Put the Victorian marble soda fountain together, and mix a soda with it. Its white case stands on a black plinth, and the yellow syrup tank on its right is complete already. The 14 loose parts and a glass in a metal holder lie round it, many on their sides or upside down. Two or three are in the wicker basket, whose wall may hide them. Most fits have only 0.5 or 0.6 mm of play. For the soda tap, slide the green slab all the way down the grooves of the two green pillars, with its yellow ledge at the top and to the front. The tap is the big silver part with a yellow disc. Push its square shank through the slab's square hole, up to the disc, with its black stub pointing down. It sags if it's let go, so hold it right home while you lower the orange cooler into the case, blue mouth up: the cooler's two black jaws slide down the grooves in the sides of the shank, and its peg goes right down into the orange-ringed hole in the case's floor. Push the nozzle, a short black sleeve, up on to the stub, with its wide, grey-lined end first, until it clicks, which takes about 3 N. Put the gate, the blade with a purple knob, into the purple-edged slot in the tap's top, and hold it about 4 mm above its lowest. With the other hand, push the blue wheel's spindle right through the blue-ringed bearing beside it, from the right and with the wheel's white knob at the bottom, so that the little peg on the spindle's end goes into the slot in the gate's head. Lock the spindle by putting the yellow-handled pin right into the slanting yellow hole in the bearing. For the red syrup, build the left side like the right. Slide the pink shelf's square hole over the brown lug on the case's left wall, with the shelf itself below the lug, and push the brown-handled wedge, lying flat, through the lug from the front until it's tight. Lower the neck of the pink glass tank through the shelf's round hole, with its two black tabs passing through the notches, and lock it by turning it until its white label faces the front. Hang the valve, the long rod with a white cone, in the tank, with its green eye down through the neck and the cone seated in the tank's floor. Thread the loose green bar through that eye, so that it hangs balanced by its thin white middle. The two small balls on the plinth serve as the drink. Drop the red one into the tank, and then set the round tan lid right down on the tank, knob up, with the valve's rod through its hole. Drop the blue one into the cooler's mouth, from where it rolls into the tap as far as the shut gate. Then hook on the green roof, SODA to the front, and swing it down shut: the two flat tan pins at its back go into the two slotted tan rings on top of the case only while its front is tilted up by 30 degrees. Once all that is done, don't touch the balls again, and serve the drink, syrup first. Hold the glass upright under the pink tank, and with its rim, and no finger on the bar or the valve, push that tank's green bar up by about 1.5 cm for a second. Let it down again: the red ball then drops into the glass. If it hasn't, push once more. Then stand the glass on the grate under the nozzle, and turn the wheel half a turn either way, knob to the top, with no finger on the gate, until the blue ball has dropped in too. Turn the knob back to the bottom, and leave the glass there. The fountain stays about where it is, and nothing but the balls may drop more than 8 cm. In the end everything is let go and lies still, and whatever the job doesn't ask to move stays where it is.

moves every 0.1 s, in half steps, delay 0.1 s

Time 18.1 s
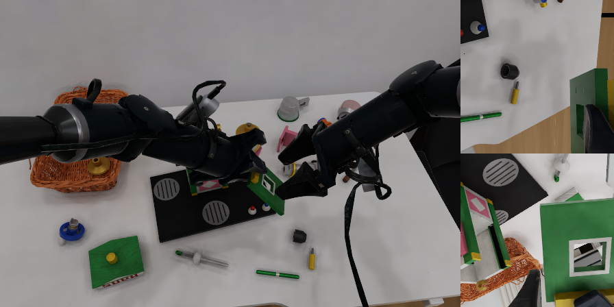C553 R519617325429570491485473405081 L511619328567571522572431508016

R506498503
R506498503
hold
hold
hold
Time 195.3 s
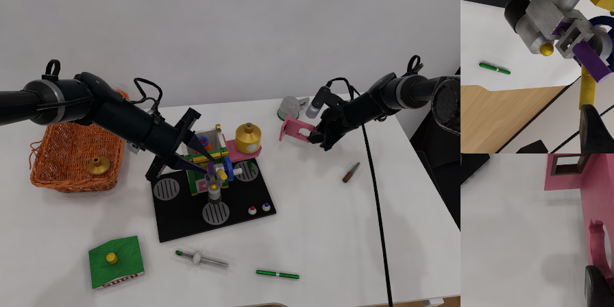C553 R551662386457587525544496590010 L489629339572569493556450566021

R501468488
R501484486
R501492488
R501494490
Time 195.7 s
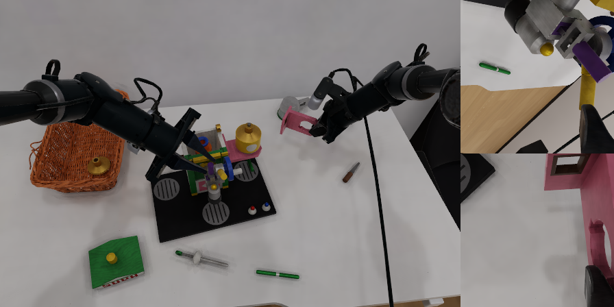C553 R550657386457587525543496590010 L489629339572569493556450566021

R501492492
R501492492
R501492492
R502494496
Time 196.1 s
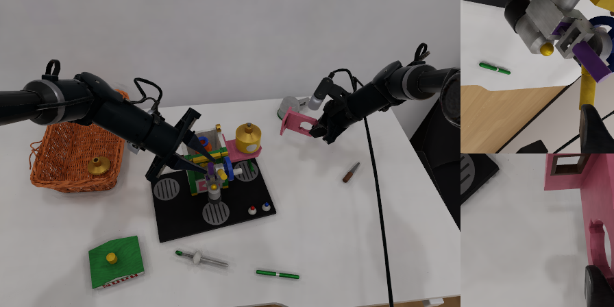C553 R550657385456587524543497590010 L489629339572569493556450566021

R502498498
hold
hold
R505488486499500494492 L488492499502498502500
R507476475499500490492 L474486499504496502500
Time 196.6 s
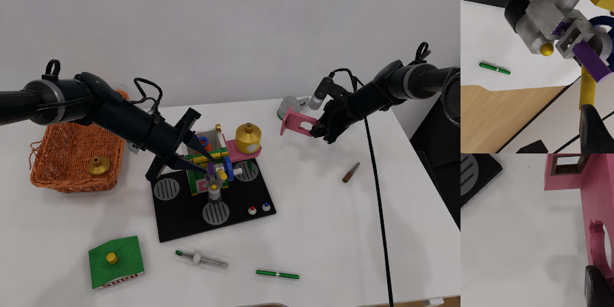C553 R550656384457587523542497591010 L489629338572569493556450566021

R511452437498500480492 L445476490510494503514
R511434411499502470492 L421470486516490504514
R502436386499500468492 L424486476519496506529
R491442374501500468492 L437504471519500506523
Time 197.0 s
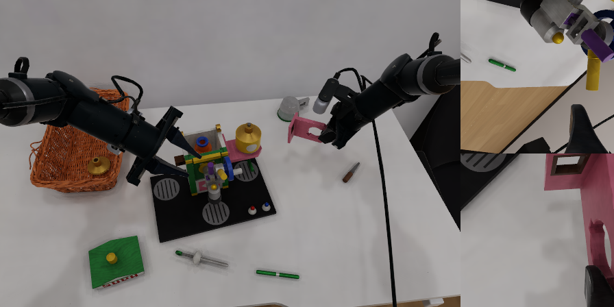C553 R553648371466592520542496591010 L480625335571571497554448566039

R476462365496500476492 L468534462516510506523
R466480362494500481492 L492556457513518507513
R450498364487502489492 L506556464510518505507
R439510369483504492492 L511548473508516505500
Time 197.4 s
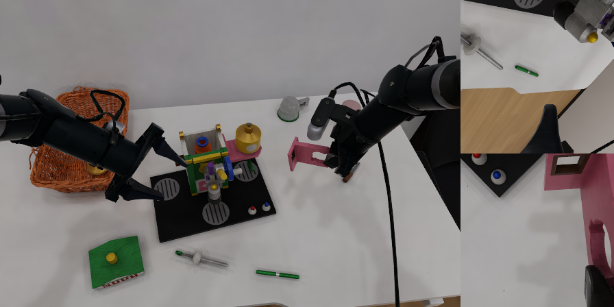C553 R549640347479597515540494592010 L474629329568573499559445559067

R426522376476510498492 L510534485504510502500
R418530379472516501492 L509522493
R407536386466524502492 L506514499
R399538389461528504492 L506510501
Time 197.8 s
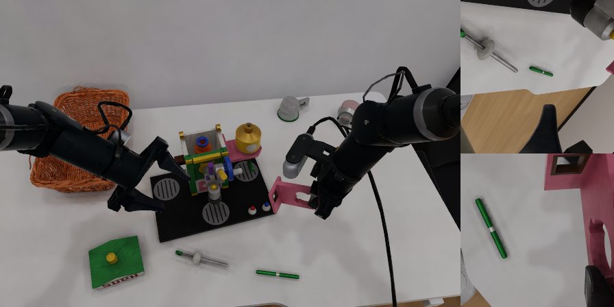C553 R537643325482598501544507590010 L474633326567574497563445554068

R386538396455538505492 L506510499
R380542395451546505492 L506510499
R369534410449558505492 L504508500
R359524429451566505492 L502506500
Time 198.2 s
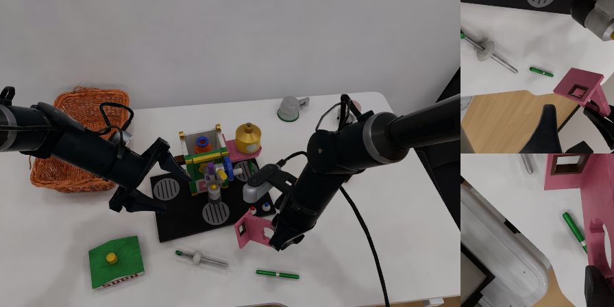C553 R520648308478596482561527575010 L475634326567574497563445554068

R356508457455574509492
R358496477461580512492
R370474509466584517492
R382460534472586519492
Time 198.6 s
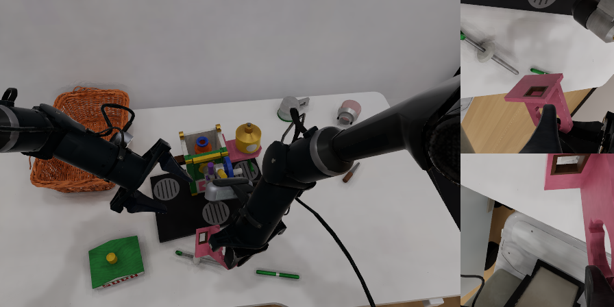C553 R497649301464589472582544536010 L475634326567574497563445554068

R407442565480586522492
R425432587486584523492
R449436581492568517492
R467444571496550516492
